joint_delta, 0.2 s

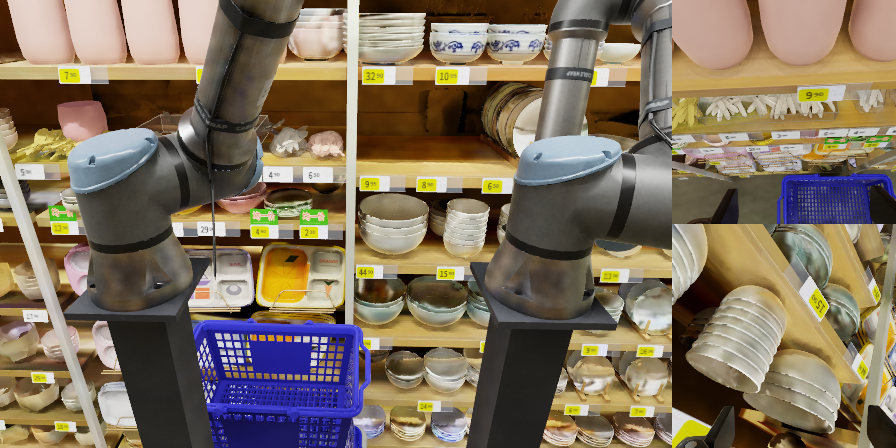R joints -110 -143 -142 48 131 109, 417 -413 -59, 61 48 -63, -77 54 -34, 87. L joints -45 -52 -109 -86 71 42, 371 363 440, 49 2 -87, -2 -100 -3, 88. Camera -575 -18 399, 90 3 -44, 3 -100 0

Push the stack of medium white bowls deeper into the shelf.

R592368570725405623500
